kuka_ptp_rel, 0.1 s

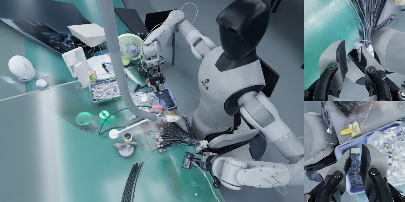R joints 47 -14 -45 -122 27 -27 57, 314 -151 158, 2 71 -70, 90 -32 -31, 12. L joints 133 -16 -139 -120 -29 -12 -77, 301 282 173, 16 -66 -74, -50 -70 51, 19. Camera 621 552 1121, -20 -55 -81, -94 34 0

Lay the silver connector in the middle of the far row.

R: PTP_REL {A1 -0.15, A2 -0.07, A3 0.28, A4 0.11, A5 5.17, A6 1.15, A7 -0.32}
R: GRIP(0.0)
L: PTP_REL {A1 -0.72, A2 0.56, A3 0.42, A4 -0.93, A5 -4.85, A6 0.48, A7 1.85}
L: GRIP(19.0)
